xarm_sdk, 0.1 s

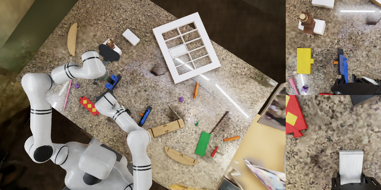R 246 31 15, -11 -23 -97, 90 -44 0, 53. L 373 182 177, 0 1 -100, -9 -100 -1, 24. Camera 292 -54 1163, 10 5 -99, 48 -88 1
right.set_servo_cartesian([245.9, 30.6, 15.3, 179.8, 14.9, 64.1])
right.set_gripper_position(728)
left.set_servo_cartesian([372.7, 182.3, 176.7, -179.7, 0.1, -5.0])
left.set_gripper_position(335)

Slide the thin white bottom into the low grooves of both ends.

right.set_servo_cartesian([245.6, 30.7, 15.3, 179.8, 14.9, 64.1])
right.set_gripper_position(171)
left.set_servo_cartesian([373.3, 183.2, 168.7, -179.7, 0.1, -4.8])
left.set_gripper_position(345)
